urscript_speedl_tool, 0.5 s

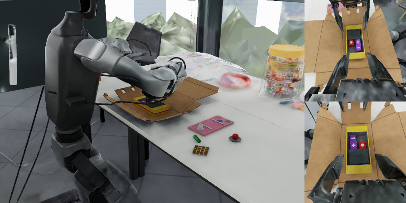R 12 425 1093, -39 73 56, 83 2 56, 75. L -58 393 1174, 41 71 -58, -85 6 -52, 41. Camera 479, 0 37 93, 100 1 0

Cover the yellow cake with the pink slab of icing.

speedl(in_tool([-0.115, 0.066, -0.167, -0.85, -0.11, 1.04]), a=5) # right
rq_move(1) # right
speedl(in_tool([-0.049, -0.069, -0.034, -0.22, -0.70, 1.17]), a=5) # left
rq_move(129) # left
